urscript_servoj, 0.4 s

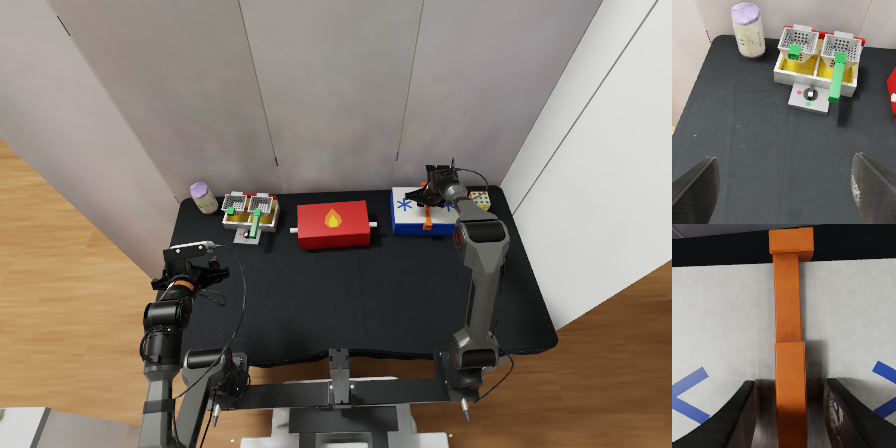R joints 2 123 -93 -4 43 8, 505 -300 88, 35 -2 -94, -7 -100 0, 34. L joints 4 31 -34 3 45 -5, 202 331 285, 78 10 -61, 13 -99 1, 72. Camera -199 -4 1042, 55 1 -83, -3 -100 -3
servoj([0.0306, 2.1454, -1.6276, -0.0765, 0.7531, 0.1437]) # right
rq_move(169) # right
servoj([0.0651, 0.5414, -0.5985, 0.0579, 0.7837, -0.0844]) # left
rq_move(72) # left

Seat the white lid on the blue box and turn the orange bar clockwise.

servoj([0.0367, 2.0161, -1.6460, -0.0748, 0.9049, 0.1259]) # right
rq_move(69) # left
